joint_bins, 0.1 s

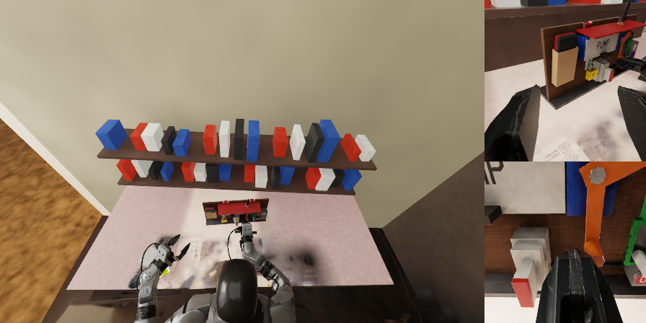R joints -41 -14 43 3 36 9 -44, 399 -6 80, 98 16 -9, 16 -99 -1, 0. L joints 35 55 52 -23 -67 12 -43, 235 264 179, 86 -51 -4, -51 -86 1, 59. Camera -69 12 1021, 70 1 -72, 4 -100 3

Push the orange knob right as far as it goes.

128 128 128 128 128 128 128 0 128 128 128 128 128 128 128 192
